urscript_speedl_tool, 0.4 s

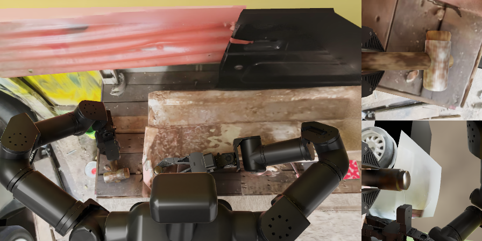R -76 1064 183, -96 19 -18, -20 -6 98, 33. L -305 1243 311, -9 99 -10, -95 -12 -29, 30. Camera 1297, 0 94 34, 100 0 0

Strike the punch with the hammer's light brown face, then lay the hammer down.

speedl(in_tool([0.000, 0.000, 0.000, 0.00, 0.00, 0.00]), a=5) # right
rq_move(255) # right
speedl(in_tool([0.028, 0.003, 0.022, 0.01, 0.03, 0.31]), a=5) # left
rq_move(255) # left
